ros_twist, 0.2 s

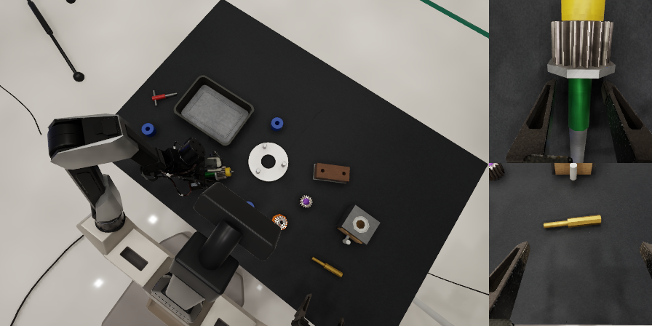R 143 -332 131, 88 -1 -48, -1 -100 0, 97. L 261 159 26, 33 -38 -87, -76 -65 0, 38. Camera 208 -21 855, 18 13 -98, 59 -80 0

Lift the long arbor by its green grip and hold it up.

right_twist: {linear: {x: 0.000, y: 0.000, z: 0.000}, angular: {x: 0.00, y: 0.00, z: 0.00}}
right_gripper: {position: 0.097}
left_twist: {linear: {x: 0.006, y: -0.006, z: -0.018}, angular: {x: -0.03, y: -0.02, z: 0.01}}
left_gripper: {position: 0.037}
